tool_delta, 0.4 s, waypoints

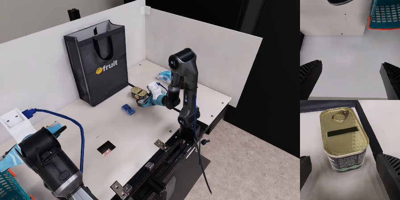R -30 772 898, -59 45 66, 75 1 66, 84. L -349 483 352, -56 65 51, -66 1 -75, 96. Camera 804, 0 66 75, 100 0 0

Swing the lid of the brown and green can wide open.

R518501526523507489501 L500500500
